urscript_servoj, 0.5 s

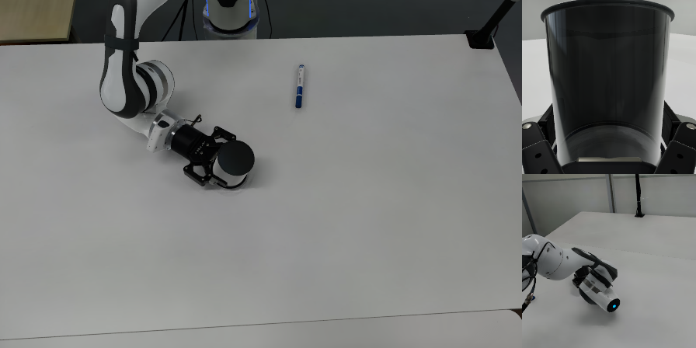R joints -18 35 3 -111 98 103 -147, 681 69 50, 49 87 -9, 87 -49 -1, 82. Camera 1064 118 858, -42 1 -91, -3 100 2
servoj([-0.3185, 0.6114, 0.0610, -1.9395, 1.7114, 1.8024, -2.5674])
rq_move(19)

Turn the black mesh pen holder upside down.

servoj([-0.3163, 0.6403, 0.0597, -1.9287, 1.7116, 1.8077, -2.5902])
rq_move(132)
